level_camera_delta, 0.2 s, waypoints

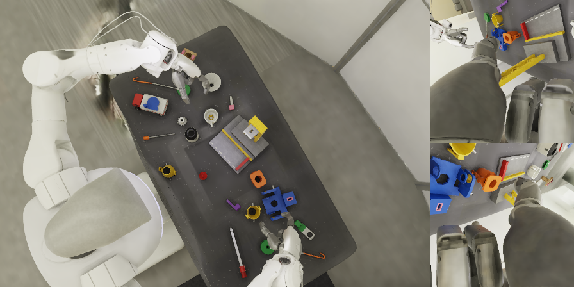R 207 1137 -112, -40 81 43, -91 -29 -31, 79, tips -58 -53 199, -57 -144 197, -23 -77 97, -4 -81 91, 15 -88 82. L -80 1030 337, 8 73 -68, 68 46 57, 71, tips -53 59 200, -53 144 199, -21 75 100, -1 76 94, 18 83 84. Camera 1322, 0 99 16, 100 0 0

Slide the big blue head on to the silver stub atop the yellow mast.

R506512497501501496506t500501500i499499500 L500500500500500500499i500500500
